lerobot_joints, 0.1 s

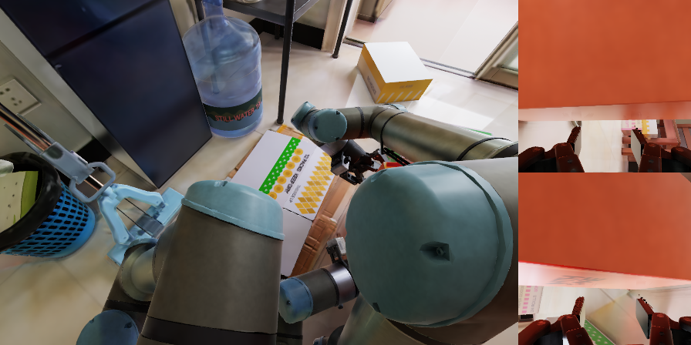R joints 97 -70 103 -80 -137 40, 422 -319 153, -39 -78 -50, 0 54 -84, 57. L joints -4 -53 130 -240 -65 89, 205 -316 154, 37 -89 -26, 0 -28 96, 56. Camera 65 -7 761, 53 7 -85, 6 -100 -4
{"right_j1.pos": 96.5, "right_j2.pos": -69.7, "right_j3.pos": 103.2, "right_j4.pos": -79.8, "right_j5.pos": -137.3, "right_j6.pos": 40.0, "right_grip.pos": 65, "left_j1.pos": -3.9, "left_j2.pos": -53.2, "left_j3.pos": 129.6, "left_j4.pos": -239.6, "left_j5.pos": -65.1, "left_j6.pos": 89.1, "left_grip.pos": 64}

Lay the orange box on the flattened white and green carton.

{"right_j1.pos": 96.8, "right_j2.pos": -71.0, "right_j3.pos": 104.8, "right_j4.pos": -79.9, "right_j5.pos": -137.2, "right_j6.pos": 40.2, "right_grip.pos": 64, "left_j1.pos": -2.2, "left_j2.pos": -53.1, "left_j3.pos": 129.1, "left_j4.pos": -239.2, "left_j5.pos": -67.0, "left_j6.pos": 90.1, "left_grip.pos": 64}
